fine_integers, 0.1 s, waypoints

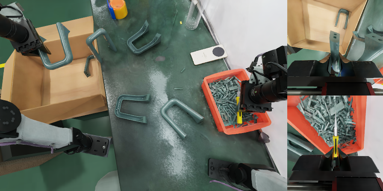R 233 -287 99, 13 -4 -99, -3 -100 4, 14. L 323 483 203, 32 20 -92, 55 -84 1, 23. Camera 86 14 610, 27 13 -95, 17 -98 -8
23296,-28653,9900,30974,-456,1964,1380,32255,48274,20272,-28628,-8578,-5703,2288

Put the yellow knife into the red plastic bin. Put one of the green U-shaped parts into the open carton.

24659,-28752,5945,31207,6,2289,0,32893,51252,13977,-28170,-9588,-5747,0
